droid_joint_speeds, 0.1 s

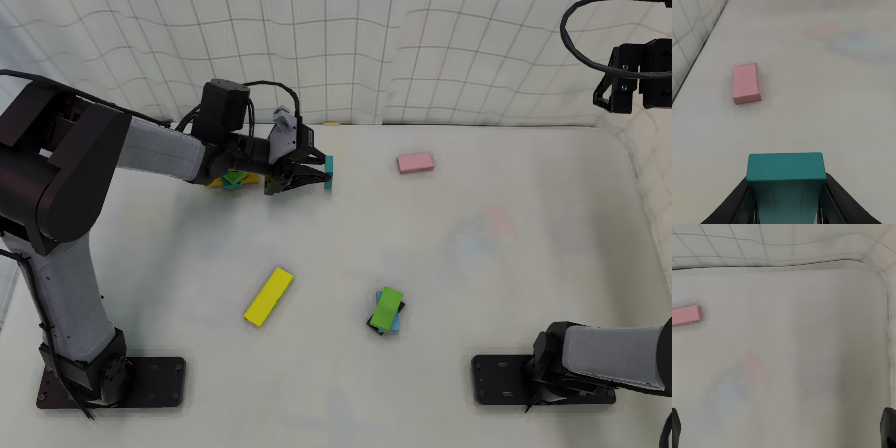R joints -13 77 99 -85 -6 -10, 271 -359 320, 46 -1 -89, -3 -100 -1, 98. L joints -24 114 53 19 56 41, 330 12 75, 4 -93 -37, -100 -2 -7, 30. Camera -91 4 738, 43 -2 -90, -1 -100 2

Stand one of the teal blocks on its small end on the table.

[0.00, 0.00, 0.00, 0.00, 0.00, 0.00, 0.00, 0.01, 0.11, -0.03, 0.13, 0.01, -0.03, 1.00]
